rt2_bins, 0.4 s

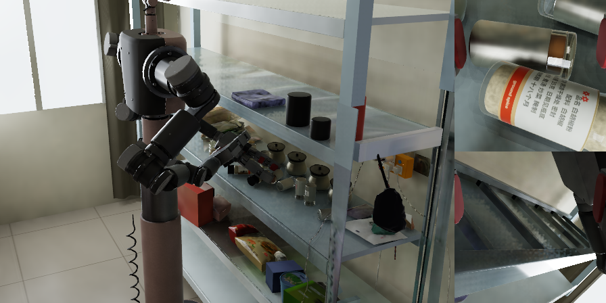R 295 -30 199, 63 77 -6, -66 49 -58, 106. L 487 -14 35, 64 -61 -47, -70 -72 -2, 106. Base. Camera -513 -1775 869, 38 86 -34, 91 -41 0

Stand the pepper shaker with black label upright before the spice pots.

0 131 132 129 156 162 119 0 141 118 127 129 127 128 195 128 128 128
